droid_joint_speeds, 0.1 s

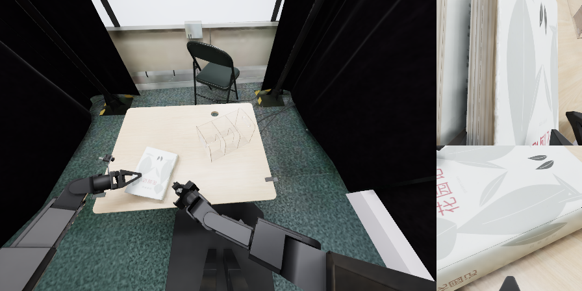R joints 0 0 68 -74 -5 -17 3, 338 202 40, 60 73 -33, 77 -64 -1, 0. L joints -18 -40 5 72 88 -38 -60, 368 365 64, 39 -73 -56, -11 -64 76, 48. Torso joints 80. Base. Camera 216 25 621, 48 -1 -88, 0 -100 1

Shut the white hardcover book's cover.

[-0.01, 0.00, 0.00, 0.00, 0.03, 0.02, 0.00, 1.00, 0.22, 0.06, -0.13, -0.51, 0.15, -0.21, -0.15, 0.52, 0.000, 0.000, 0.000, 0.00]
